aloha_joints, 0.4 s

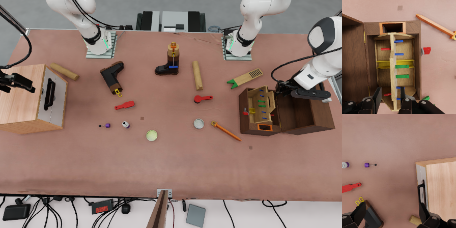R joints -5 4 5 -93 -3 95 -1, 577 -540 424, -2 -4 -100, 2 -100 4, 88. L joints 6 -7 -1 -130 0 122 11, 494 567 272, 0 0 -100, -12 -99 0, 34. Camera 836 32 936, -32 -1 -95, -2 100 0
[0.101, -0.125, -0.014, -2.261, 0.008, 2.128, 0.194, 0.39, -0.085, 0.068, 0.088, -1.616, -0.048, 1.663, -0.022, 0.99]

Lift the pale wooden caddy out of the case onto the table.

[0.122, -0.102, -0.036, -2.256, 0.006, 2.147, 0.159, 0.38, -0.085, 0.068, 0.088, -1.616, -0.048, 1.663, -0.022, 1.00]
